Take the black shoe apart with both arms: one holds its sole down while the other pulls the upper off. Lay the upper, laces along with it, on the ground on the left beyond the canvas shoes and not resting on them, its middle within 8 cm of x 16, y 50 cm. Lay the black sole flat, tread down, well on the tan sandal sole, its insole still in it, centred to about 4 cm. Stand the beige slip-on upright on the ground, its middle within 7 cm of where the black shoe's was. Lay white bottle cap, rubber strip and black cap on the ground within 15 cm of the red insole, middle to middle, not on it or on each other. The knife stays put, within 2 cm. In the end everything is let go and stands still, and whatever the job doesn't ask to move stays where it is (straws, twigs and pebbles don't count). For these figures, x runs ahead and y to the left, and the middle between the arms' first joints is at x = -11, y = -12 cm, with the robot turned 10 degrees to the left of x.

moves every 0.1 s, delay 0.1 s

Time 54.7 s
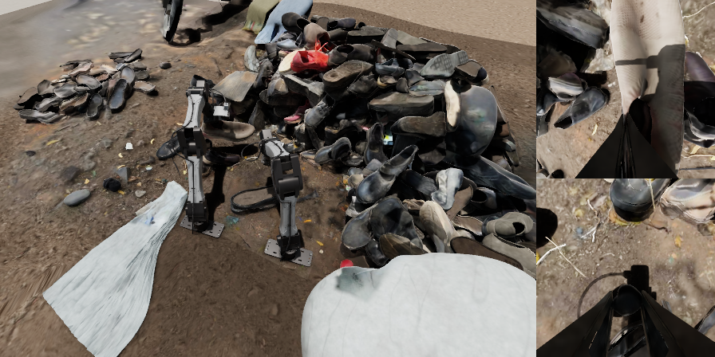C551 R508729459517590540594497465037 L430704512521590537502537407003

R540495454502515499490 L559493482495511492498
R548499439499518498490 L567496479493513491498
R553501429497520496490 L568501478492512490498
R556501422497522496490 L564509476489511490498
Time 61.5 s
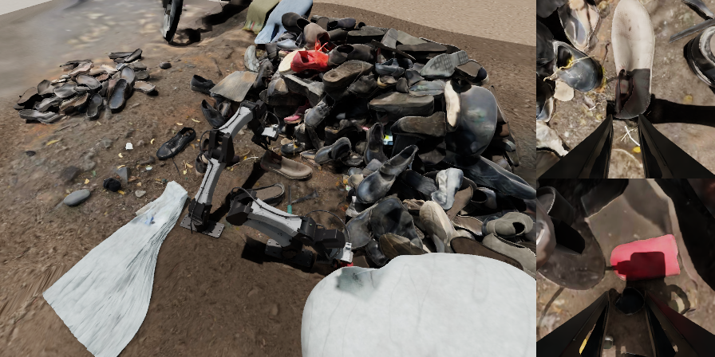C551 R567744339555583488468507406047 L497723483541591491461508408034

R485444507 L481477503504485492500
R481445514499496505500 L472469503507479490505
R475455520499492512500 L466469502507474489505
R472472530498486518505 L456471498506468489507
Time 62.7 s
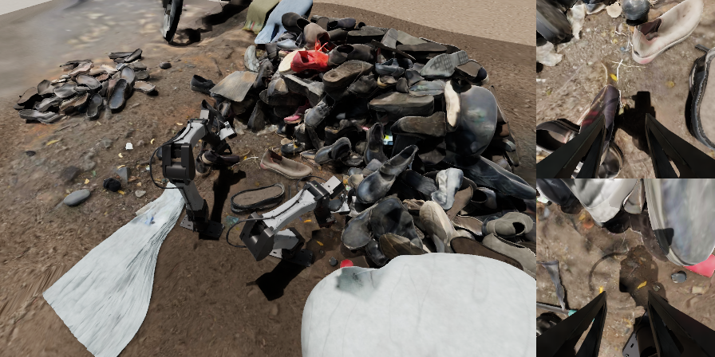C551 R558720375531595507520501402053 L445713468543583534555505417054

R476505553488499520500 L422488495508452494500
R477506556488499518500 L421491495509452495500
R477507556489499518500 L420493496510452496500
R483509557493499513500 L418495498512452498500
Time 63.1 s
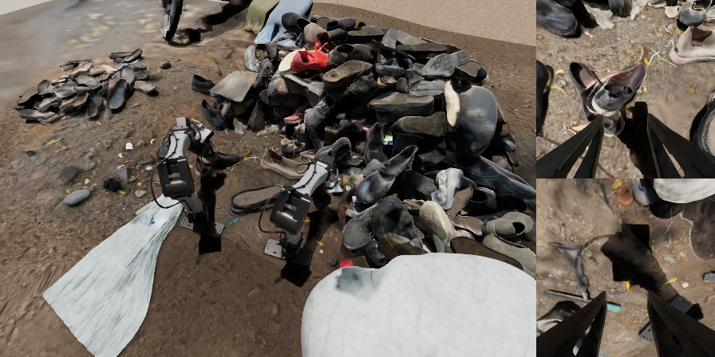C551 R553725398512599498529494405053 L421711463527580554588502453057

R489511557497499510500 L417496498514452499500
R492513551498500507500 L415497499515452501500
R495514550500499505500 L414496500516452502500
R497513541500499503500 L411499500516452503500
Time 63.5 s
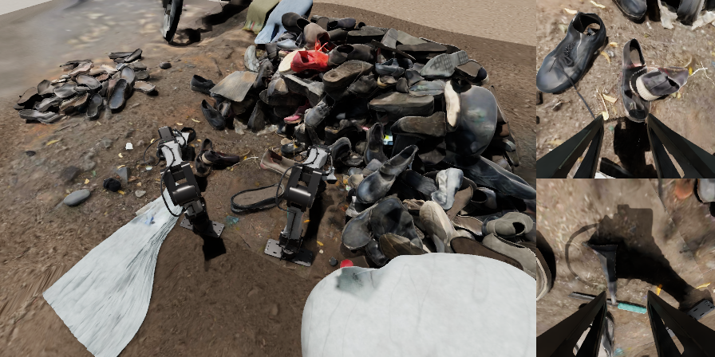C551 R551732417503600494533493406053 L397714459501577564600500498057

R497511533 L409503499515451504500
R497504519 L408509496513451505500
R497499510 L410513493511452506500
R497496500498500502500 L416514489510456507500
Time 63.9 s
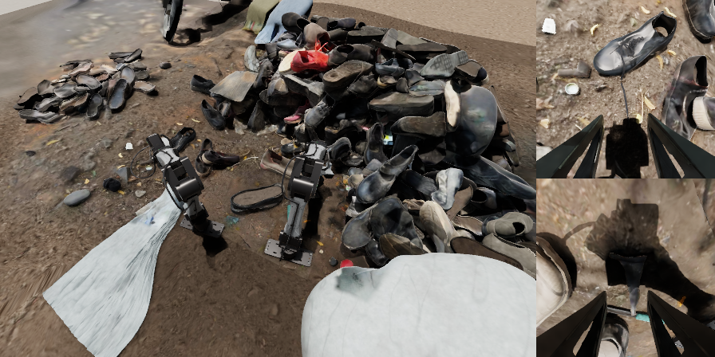C551 R551737428503600495534495406053 L374720457473573562591498542057

R498495496497500502500 L421512487509459509500
R498494491495500502500 L431502491510466510500
R499494486493499501500 L440492495510471511500
R499494486494499501500 L456484498510480511500
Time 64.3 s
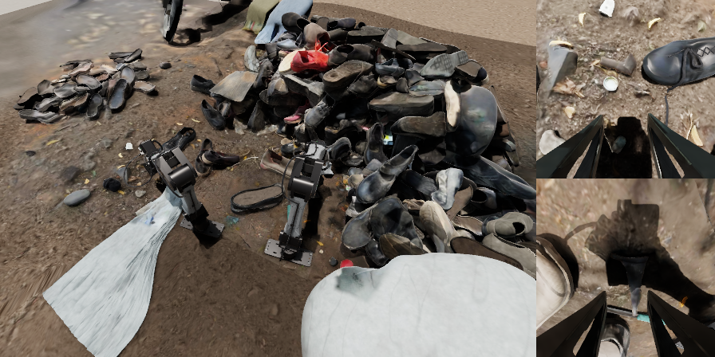C551 R551737428503600496534495406053 L355729454453573550571498570057

R498494487494499501500 L467479501509486511500
R498494487494499501500 L475476503509490510500
R498494487494499501500 L480479503507492509500
R498494487494499501500 L486483503506495507500
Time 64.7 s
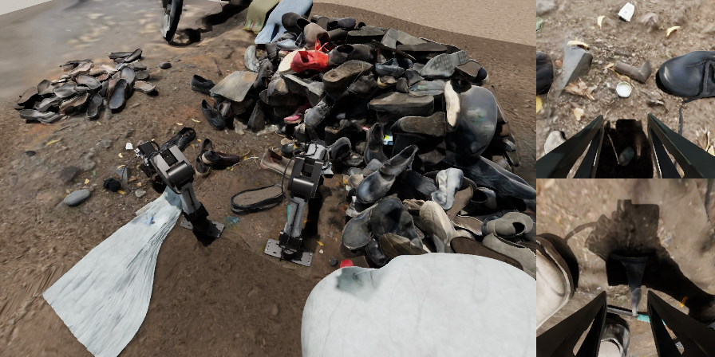C551 R551737428503600496534495406053 L350729453447571547565499576057

R498494487494499501500 L491485503505497506500
R498494487494499501500 L491485503505497506500
R498494487494499501500 L491485503505497506500
R498494488494499501500 L491485503505497506500
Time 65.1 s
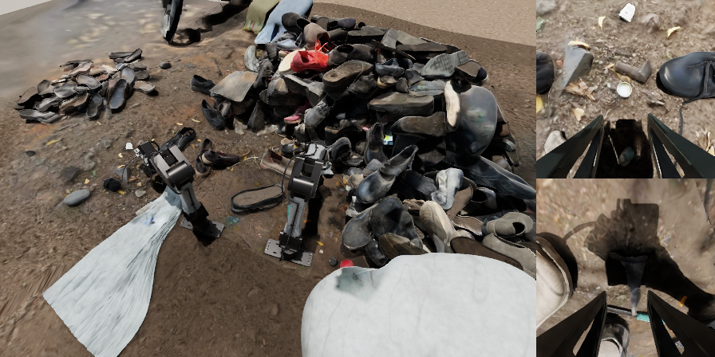C551 R551736428502600495534494406053 L350729453447571547565499576057

R499495491495499501500 L491485503505497506500
R500497493496500500500 L491486503505497506500
R500499494497500500500 L491487502504497506500
R500500494 L493489501503497505500
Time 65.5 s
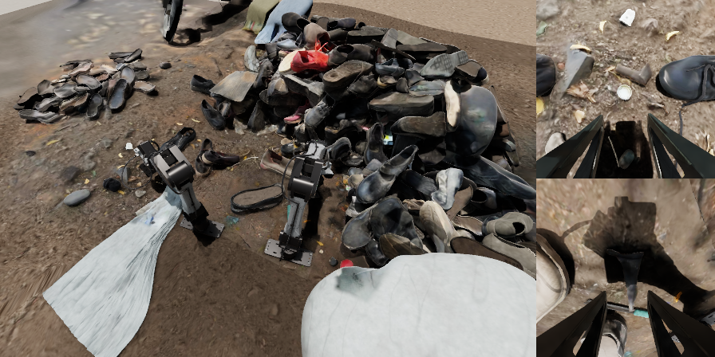C551 R550735427502600493534493406053 L349728453445569547564498576057

R501500495 L495491500502497503500
R501500495 L496492500502498503500
R501500495 L496492499502498503500
R501500495 L496492500502498503500
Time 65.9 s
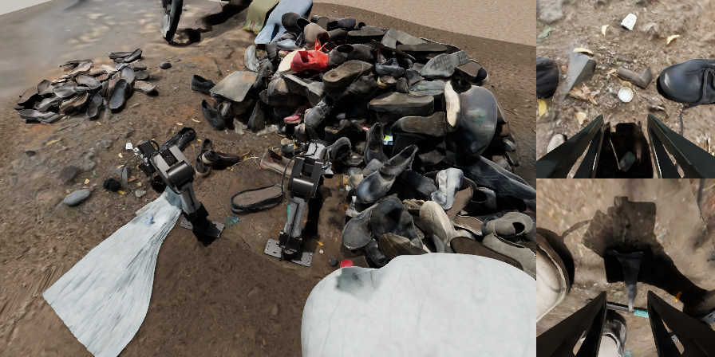C551 R550735427502600492534492406053 L349728453444568547564499577057

R501500495 L496492500502498503500
R501500495 L496492500502498503500
R501500496 L496492499502498503500
R501500498 L496492500502498503500
L497493500502498502500
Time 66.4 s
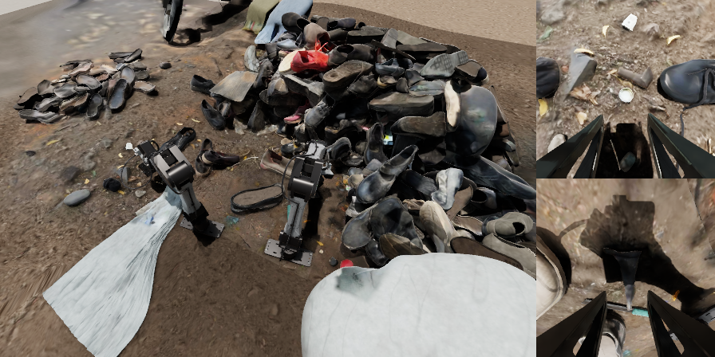C551 R550735426501600491534491407053 L348727453444568547563499577057

L497494500502499502500
L497493500502499502500
L498493500
L498494501
L498494500
L498494500
L499494501
L499494501
L499494500
L498494500
R501513498501502501500 L496505503500500503500
R501525497502505501500 L495516506499500504500
R501538496502505502500 L492528509498500504500
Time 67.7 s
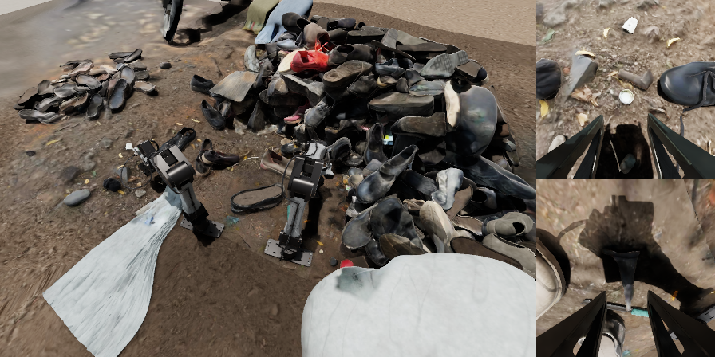C551 R551736425502600490534490406053 L348726454442566548563499578057

R499546497502504502500 L491542509496500503500
R499545503503502501500 L487536512497501503500
R499543506504501501500 L481522516500501504500
R499531508505501501500 L479514516501501505500
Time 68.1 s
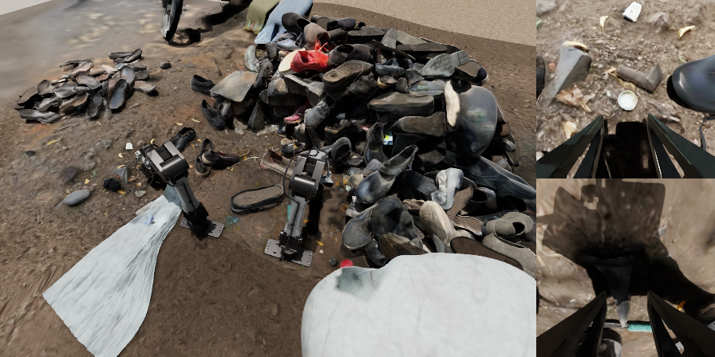C551 R551747421500599487532488406053 L345737457441567546562501578057

R499520509506501500500 L477511516502502504500
R499515506504501501500 L482505513502502504500
R499513506504501500500 L487502509501502503500
R499508506504500499493 L493502504500502502493
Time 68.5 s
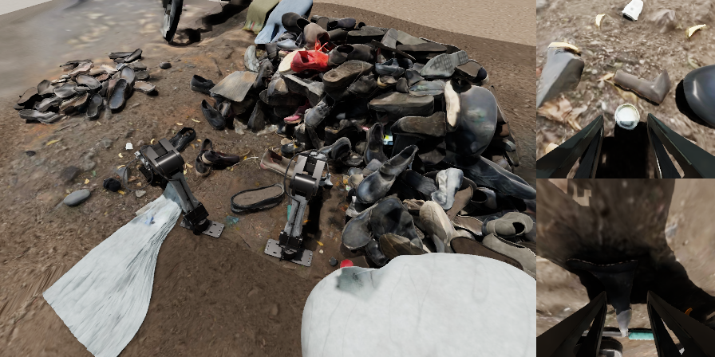C551 R551749421500599487532488406053 L340740460440565547562501578057

R499503506504500499493 L496503503499502501493
R499503505503500499486 L500504501498502500486
R498503503503500499486 L503505499498501498486
R498503503503500499486 L503505499498501498486
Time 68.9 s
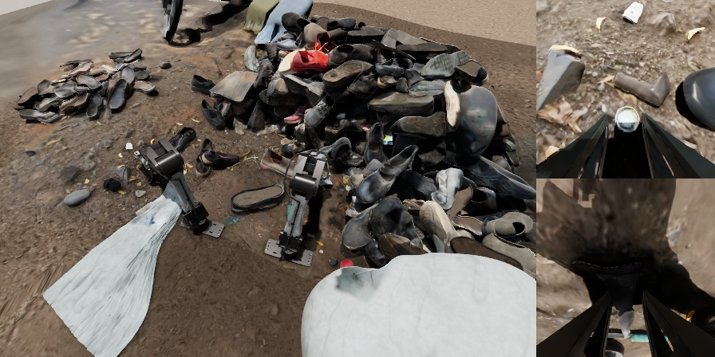C551 R551749422500599489532489406039 L340740461439564547562501578043

R498503503503500499486 L503505500498502498486
R498503503503500499486 L503505499498502498486
R498503503503500499486 L503505500498502498486
R498503503502500499493 L503505499498502498486
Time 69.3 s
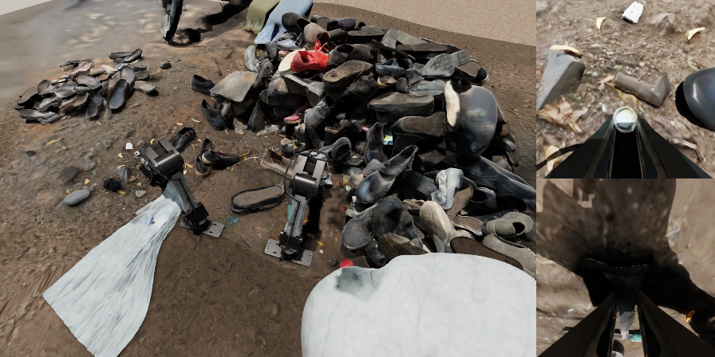C551 R551749422501599489532489406029 L340740461439564547562501578029

R499503503502500499493 L503505499498502498493
R499503502502500500493 L503505499498502498493
R498489501 L504493498497502499493
R497475499502502502490 L505481496497502499490
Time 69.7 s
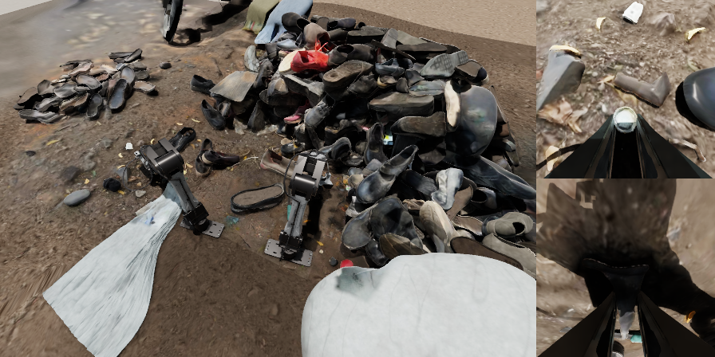C551 R551749422501599489532490406029 L340740461439564547562501578029

R488466485501501502490 L518472498497505498490
R477458471499500503490 L529464501498509499490
R474459465498500503490 L542467501498512498490
R473469461495501504490 L553476501496515497490
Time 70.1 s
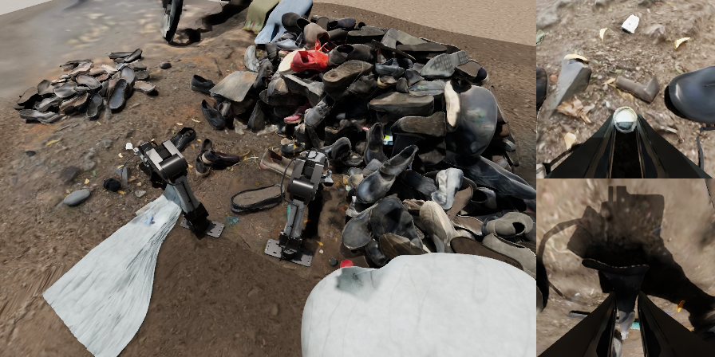C551 R550741420503600494532493406029 L344731460440564548564501577029

R479484469494502505490 L550488498495514496490
R484493478494502505490 L544498495494512495490
R489497486495501504490 L530509493493509495490
R492497491497501503490 L521514493493507495490
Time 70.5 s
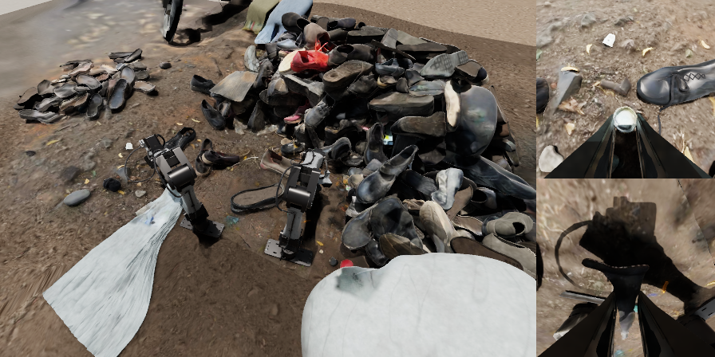C551 R546736414502600492532492406029 L355721461445563555572501570029

R496497495 L513514494495505496490
R500497498499500501490 L510512496496504497490
R499497498 L504507498498502499490
R498497498 L500504498499500500490
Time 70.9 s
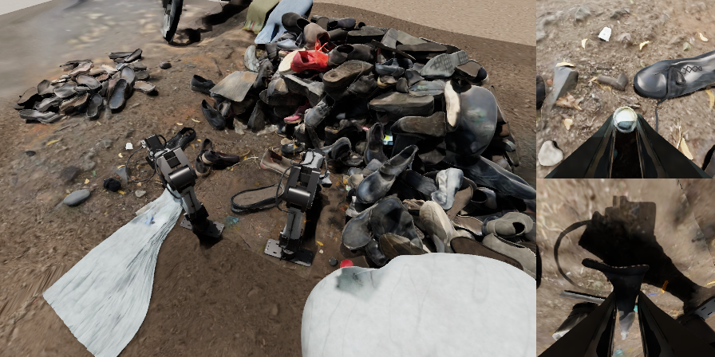C551 R546736413502600492532492406029 L357722460448566554573501569029

R498497498 L500504499
R498497498 L501504499
R498497498 L501504500
R498497499 L501504499
R498497498 L501504500
R498497499 L501504500
R499497499 L502504500
R499497499 L501504500
R499497499 L501504500
R499497499 L501504500
R499497499 L502504500
R499498500 L502504500
R499498501 L501504500
L501504500
L501504500
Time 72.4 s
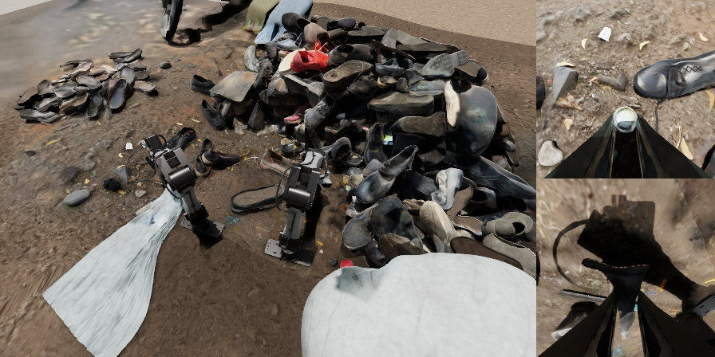C551 R546735413502600491532491406029 L357722460448566554573501569029

L501504500
R505498492501496498490 L517505498498506499490
R510498482502491497490 L533507497496512498490
R514497463503484496490 L552503495496518498490
R516497447502479495490 L565498495496523497490
R512499434500474497490 L571495494496526497490
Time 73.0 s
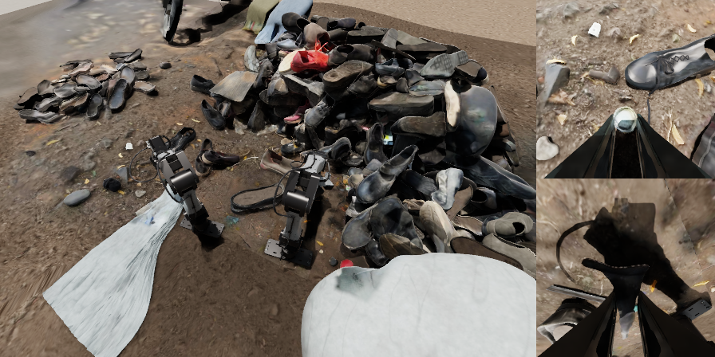C551 R547734406502600492540492409029 L365722460453566558579502562029

R509500428497471499490 L573498492495526497490
R504504432498470500490 L574503490494527496490
R499506438499471502490 L574506488493527496490
R498508444500472502490 L573507486492526496490
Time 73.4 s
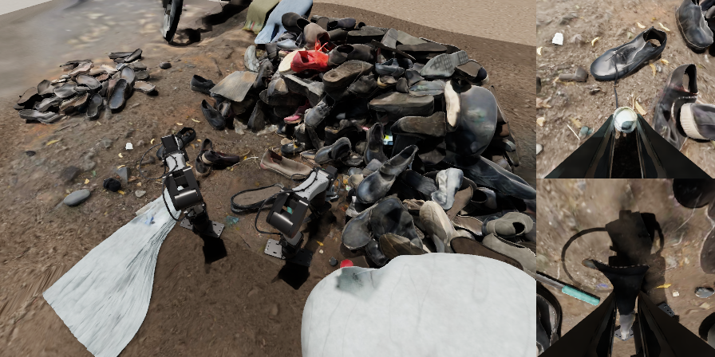C551 R551732385506600496558493419029 L386716460469566569592502540029

R498510447500473502490 L573507485492527497490
R497511452501474502490 L572508483492527497490
R496511457502474502490 L570509481492526497490
R496510463503474502490 L568509480493525497490
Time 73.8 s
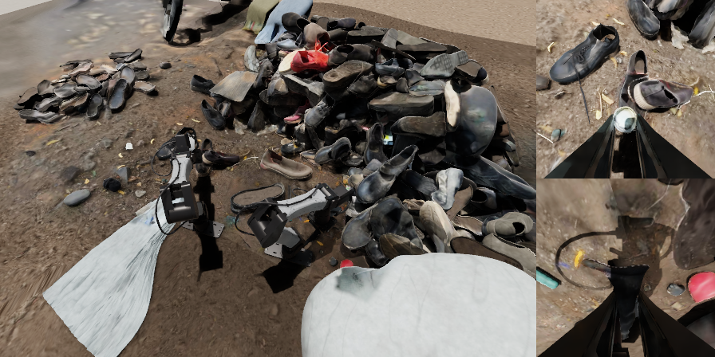C551 R553732366508600497570492429029 L409714458489567573599502513029

R496510467504475502490 L566509480493524497490
R502513470503476499490 L564507479494523498490
R509515472503476496490 L562506480495523499490
R507522478504479496490 L563502484498523498490
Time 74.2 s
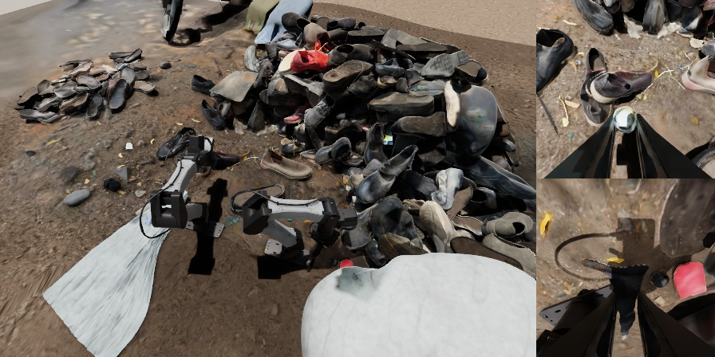C551 R553734352507600498579493439029 L431713454511569571599501483029

R507528483504483496490 L563498490501523498490
R505533489504486496490 L565497488501525498490
R506534491504489495490 L567496487502527498490
R508531496503492495490 L567495486503527498490
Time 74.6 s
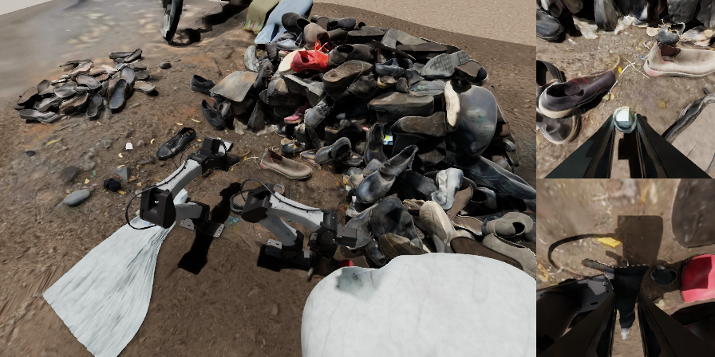C551 R551740345506600500585495448029 L452715449532570564589501455029

R511528499503494494490 L569492486504528497490
R512520502503496493490 L569491485505529496490
R511514503503498494490 L570490483505530495490
R510508503502499494490 L569490480505531495490
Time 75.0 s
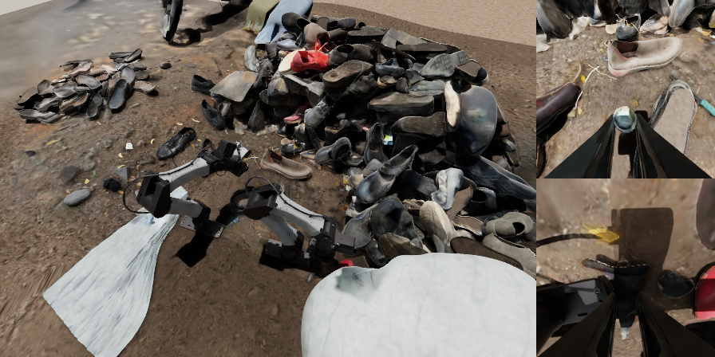C551 R551747343506600500588495452029 L472717442548571551573500431029

R508506503502499496490 L570491477505531494490
R506504503502500497514 L569492473504532494490
R504501503501500497507 L568494469504533493490
R504501503501500497508 L566495465504533493490
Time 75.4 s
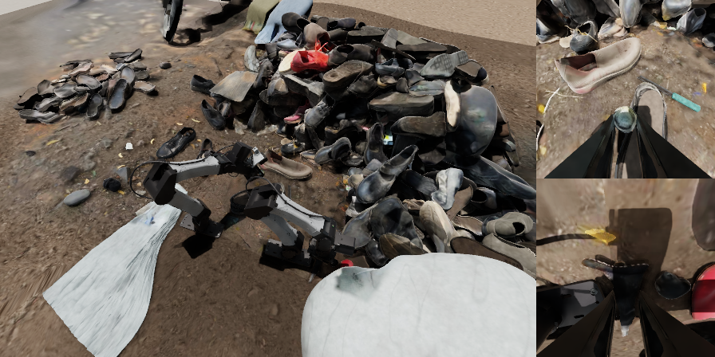C551 R552747343507600500588494453035 L492719434562570534548499412029

R504502502 L565496462504534492490
R503489503502500497500 L563497458503534492490
R502475505503500497500 L561497456503534492490
R502457510504506496500 L558498452502535492490
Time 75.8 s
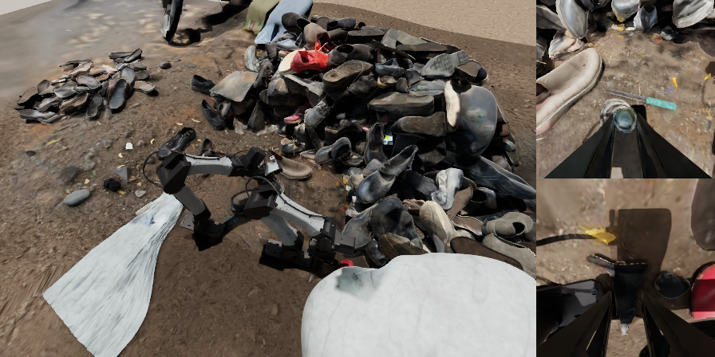C551 R552746343508600500588493453040 L510723422571569513518499402029

R500446516506512496500 L556500449502535491490
R495450522507524496500 L552503447501535491490
R491458526509534496500 L550505445500535492490
R489464527510542495500 L546508443499535494490
